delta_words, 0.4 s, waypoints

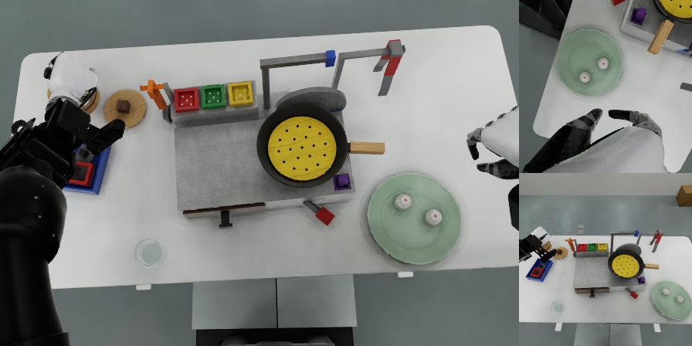R 314 651 218, -17 99 2, -40 -8 91, 7, tips -1 131 190, -1 162 211, -15 120 160, -37 126 155, -58 132 150. L -419 787 428, -50 83 24, 38 -4 92, 91, tips 3 78 195, 3 196 205, 18 115 159, 40 119 155, 62 123 151. Camera 861, -4 95 30, 100 4 0

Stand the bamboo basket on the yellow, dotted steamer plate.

R left 25 away 6 tipaway 1 ccw 2 tipleft 4 close 1t500500500i500500500m500500500l500500500 L right 2 up 26 near 10 tipright 1 close 15t500500500i500500500
